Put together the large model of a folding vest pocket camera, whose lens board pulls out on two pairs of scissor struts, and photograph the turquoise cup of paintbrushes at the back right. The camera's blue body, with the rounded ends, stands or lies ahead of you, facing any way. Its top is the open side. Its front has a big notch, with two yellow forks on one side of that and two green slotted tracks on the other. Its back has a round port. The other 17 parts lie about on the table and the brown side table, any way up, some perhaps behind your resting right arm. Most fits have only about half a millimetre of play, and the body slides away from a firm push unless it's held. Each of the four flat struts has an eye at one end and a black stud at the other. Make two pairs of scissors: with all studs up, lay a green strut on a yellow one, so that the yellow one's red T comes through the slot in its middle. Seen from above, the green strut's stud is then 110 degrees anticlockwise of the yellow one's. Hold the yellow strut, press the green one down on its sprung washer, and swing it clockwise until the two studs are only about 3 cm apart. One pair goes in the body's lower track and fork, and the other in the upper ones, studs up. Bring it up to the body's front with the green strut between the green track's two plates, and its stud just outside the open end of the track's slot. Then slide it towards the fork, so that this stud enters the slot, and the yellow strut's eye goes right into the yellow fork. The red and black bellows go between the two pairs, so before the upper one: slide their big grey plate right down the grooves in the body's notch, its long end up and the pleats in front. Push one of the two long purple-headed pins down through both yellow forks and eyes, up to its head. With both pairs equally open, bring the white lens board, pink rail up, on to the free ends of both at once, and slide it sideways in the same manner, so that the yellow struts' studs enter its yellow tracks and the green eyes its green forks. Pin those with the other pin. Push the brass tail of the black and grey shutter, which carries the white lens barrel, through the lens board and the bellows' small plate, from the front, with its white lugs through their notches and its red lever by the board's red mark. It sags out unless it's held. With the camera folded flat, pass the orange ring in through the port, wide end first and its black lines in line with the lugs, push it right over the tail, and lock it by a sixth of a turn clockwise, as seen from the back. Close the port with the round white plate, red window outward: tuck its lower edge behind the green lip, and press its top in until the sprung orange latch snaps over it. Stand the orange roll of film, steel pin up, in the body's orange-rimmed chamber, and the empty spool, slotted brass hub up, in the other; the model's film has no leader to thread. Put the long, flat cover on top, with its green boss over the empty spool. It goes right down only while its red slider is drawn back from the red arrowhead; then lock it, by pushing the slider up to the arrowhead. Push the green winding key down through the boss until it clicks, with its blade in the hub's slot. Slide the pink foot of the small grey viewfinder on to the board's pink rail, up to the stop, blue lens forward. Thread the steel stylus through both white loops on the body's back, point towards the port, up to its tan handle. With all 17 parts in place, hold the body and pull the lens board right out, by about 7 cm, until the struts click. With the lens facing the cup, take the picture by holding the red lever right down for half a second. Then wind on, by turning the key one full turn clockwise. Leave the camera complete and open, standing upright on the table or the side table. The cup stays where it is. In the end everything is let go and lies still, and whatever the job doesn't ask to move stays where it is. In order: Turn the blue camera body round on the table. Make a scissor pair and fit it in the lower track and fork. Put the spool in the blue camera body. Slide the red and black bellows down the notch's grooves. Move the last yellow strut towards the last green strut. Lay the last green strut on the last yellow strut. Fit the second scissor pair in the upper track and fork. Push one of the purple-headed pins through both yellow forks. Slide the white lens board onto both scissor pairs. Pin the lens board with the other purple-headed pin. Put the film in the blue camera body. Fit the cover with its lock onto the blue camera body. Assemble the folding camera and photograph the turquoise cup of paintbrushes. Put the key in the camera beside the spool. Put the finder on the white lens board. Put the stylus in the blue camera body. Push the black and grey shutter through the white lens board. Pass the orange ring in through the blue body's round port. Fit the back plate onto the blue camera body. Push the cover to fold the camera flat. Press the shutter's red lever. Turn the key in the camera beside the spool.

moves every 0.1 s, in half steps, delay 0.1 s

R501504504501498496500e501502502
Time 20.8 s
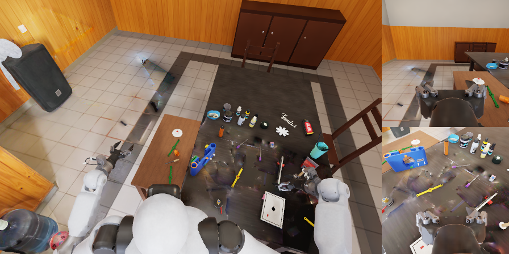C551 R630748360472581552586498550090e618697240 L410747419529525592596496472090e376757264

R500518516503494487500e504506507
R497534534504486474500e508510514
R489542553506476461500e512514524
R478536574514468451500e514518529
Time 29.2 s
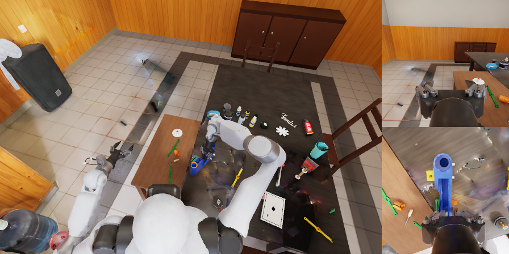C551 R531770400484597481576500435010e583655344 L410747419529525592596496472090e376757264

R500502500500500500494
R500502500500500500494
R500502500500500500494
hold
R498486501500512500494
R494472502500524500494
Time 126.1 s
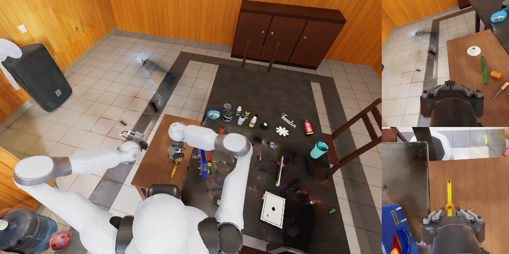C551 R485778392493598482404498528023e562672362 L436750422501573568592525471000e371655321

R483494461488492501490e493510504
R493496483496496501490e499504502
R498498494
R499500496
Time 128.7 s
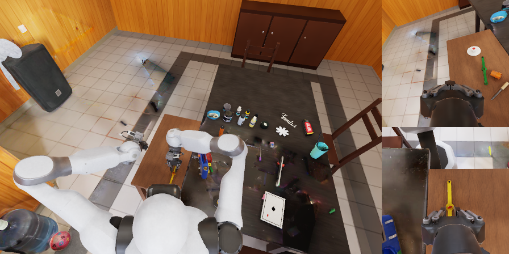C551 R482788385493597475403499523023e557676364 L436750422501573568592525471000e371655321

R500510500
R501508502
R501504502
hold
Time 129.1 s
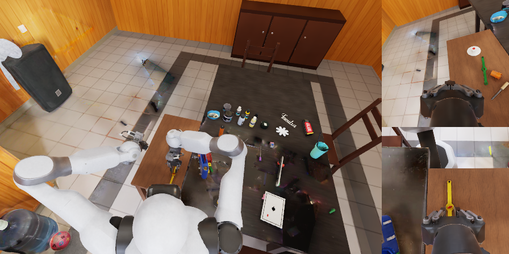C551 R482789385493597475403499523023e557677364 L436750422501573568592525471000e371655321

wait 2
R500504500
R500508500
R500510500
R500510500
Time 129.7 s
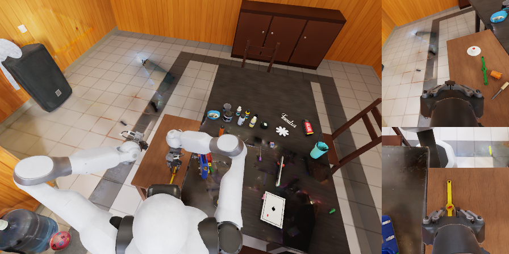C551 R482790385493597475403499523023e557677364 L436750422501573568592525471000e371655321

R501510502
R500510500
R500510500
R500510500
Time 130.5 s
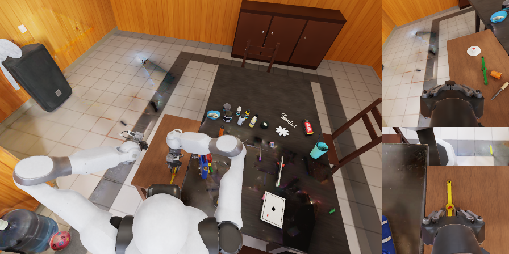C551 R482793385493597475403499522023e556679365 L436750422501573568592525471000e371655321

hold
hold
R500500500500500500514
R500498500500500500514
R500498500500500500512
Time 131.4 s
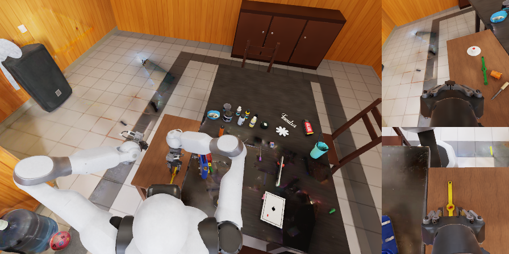C551 R483789385494596474403500523035e557679365 L436750422501573568592525471000e371655321

R498482509
hold
hold
R520486513503498497500e503482495
R572448551513500486500e507438480
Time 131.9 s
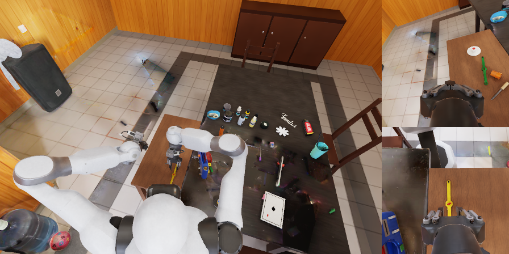C551 R483784387494597475403499522035e558673363 L436750422501573568592525471000e371655321

R631394596526502472500e512386453
R671346616533506467500e517356429
R678320604533510469500e518356412
R659330578530512473500e518380411
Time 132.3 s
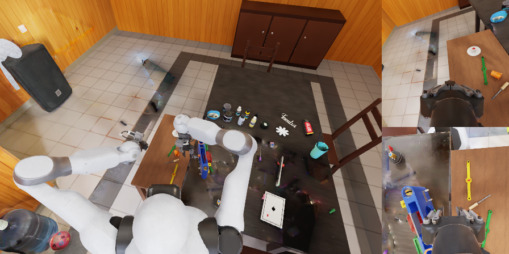C551 R510762404511599491404513525035e560655354 L436750422501573568592525471000e371655321

R604384543520508482500e510424437
R545450513508504492500e503468472
R510492499
hold
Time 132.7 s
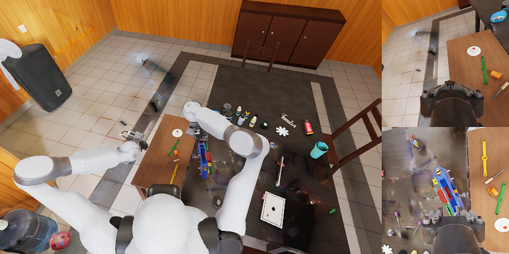C551 R527743412521598502407520532035e562640343 L436750422501573568592525471000e371655321

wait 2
L501508504498500501500e506498507
L503530512490500501500e524488527
L506560521478502504500e551478553
L506580531469502506500e578472575
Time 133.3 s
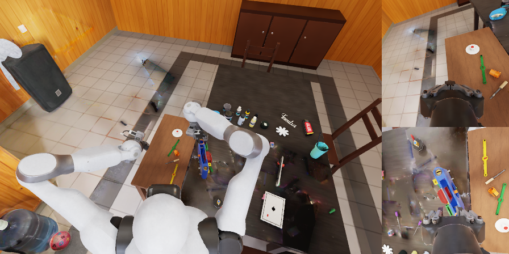C551 R528743412522598502407520532035e562640343 L438754423502577564592524469000e375654325

L515588540464500505500e602476589
L531588548466500503500e623484598
L555582550469500500500e637496596
L577572550471502499500e646510590
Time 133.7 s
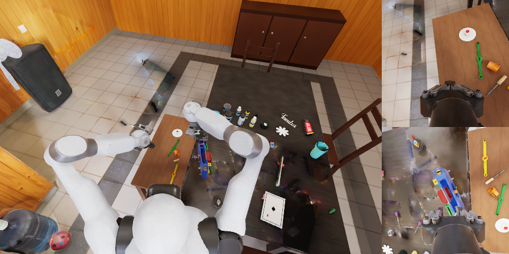C551 R528743412522598502407520532035e562640343 L445772428502591542591515462000e395650341

L602560550476504496500e647524577
L617546544481504491500e636530561
L616536533485506490500e617532544
L598522526492506492500e590528528
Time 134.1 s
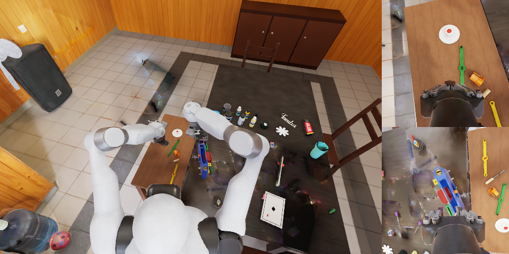C551 R528743412522598502407520532035e562640343 L468784435509596525590503457000e422653355

L562512515497504495500e555518514
L523504508e522508506
L499502504
hold
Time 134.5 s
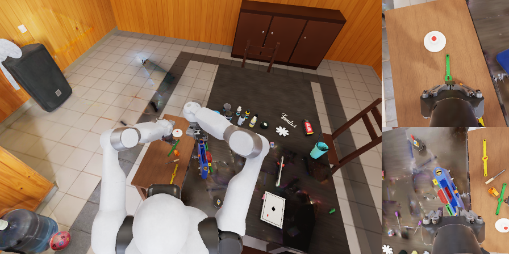C551 R528743412522598502407520532035e562640343 L479786437513597522589498455000e433657359

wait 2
L499512504501498502532
L502520506501498502532
L503516503500500500525e473530513
L503514505500500500508e462534512
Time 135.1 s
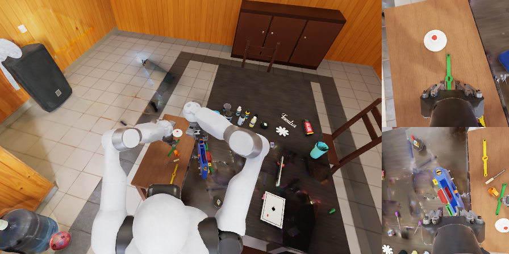C551 R528743412522598502407520532035e562640343 L478788438512597522589499455026e433659360

L510512506
L513514503
L505512505
L505514505e484524508
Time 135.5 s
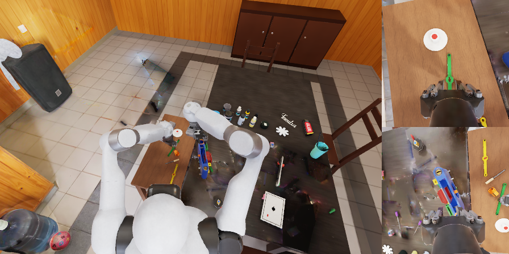C551 R528743412522598502407520532035e562640343 L478791438512597522590499456030e429663362

L505514505e479528508
L507508502
L507502502
hold
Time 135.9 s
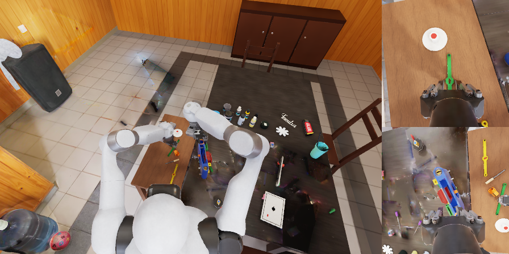C551 R528743412522598502407520532035e562640343 L479793439512597522590499456030e427667363

hold
hold
L502500499500502500469
L502500499500502500469
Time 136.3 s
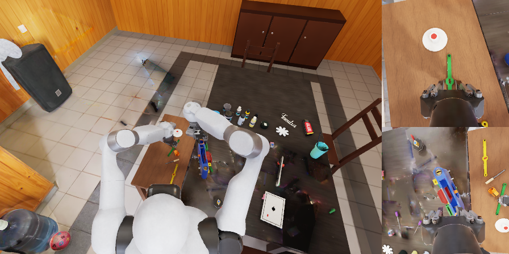C551 R528743412522598502407520532035e562640343 L479793439512597522589499455026e427667363

L502500499499500498478
L502500499499500498478
L502500499500500500478
hold
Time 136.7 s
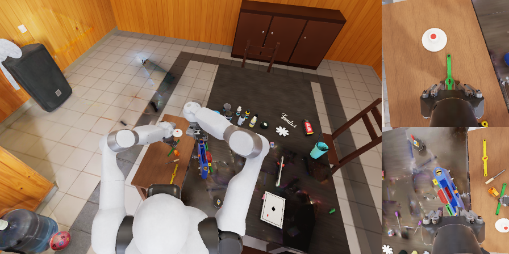C551 R528743412522598502407520532035e562640343 L479793439512597522589499455022e427667363

hold
hold
hold
L500464500
L498430501
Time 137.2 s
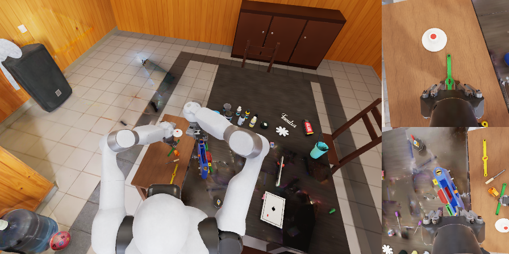C551 R528743412522598502407520532035e562640343 L479793439512597521589499455022e427667362

L498438509
L498474507
hold
hold
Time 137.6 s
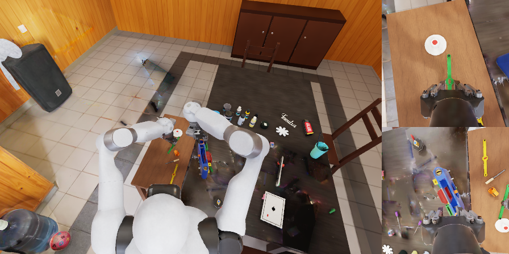C551 R528743412522598502407520532035e562640343 L479785439513597522589499455022e426662360

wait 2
L499498498502502499490e498496499
L500496494504510501490e497488495
L500492484507522504490e493478489
L503490470509532504490e487468483
L508488452509542504490e484462477
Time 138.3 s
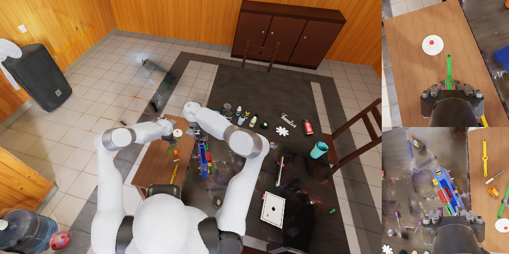C551 R528743412522598502407520532035e562640343 L480784437513596524584502445022e425659359

L507492434507548504490e483458474
L509494417503550503490e482456472
L506496403499552504490e482458470
L503498400497550503490e484460471
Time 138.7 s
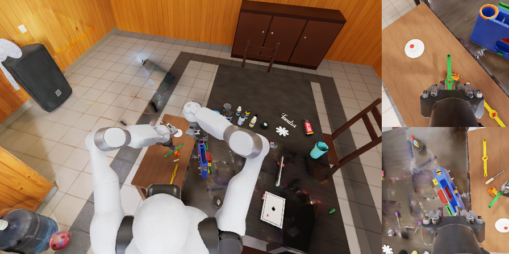C551 R528743412522598502407520532035e562640343 L481782424519595523560507420022e422651354

L500500405497544503490e487466473
L494502421497534503490e488474478
L496500447496520501490e493484487
L498500478498508501490e497494495
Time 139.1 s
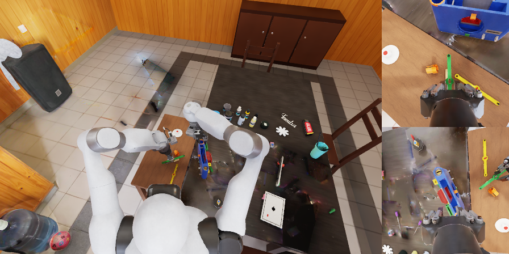C551 R528743412522598502407520532035e562640343 L481782407522596515535506407022e419645349

L501500496
hold
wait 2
L506514461498514499490e496500499
L511536385489540499490e491500496
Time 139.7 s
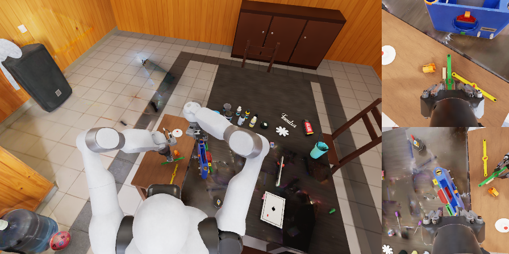C551 R528743412522598502407520532035e562640343 L481782405523596514531506405022e419644349

L508542357485546500490e491500496
L502524415492524500490e495500497
L500506475
L499498502
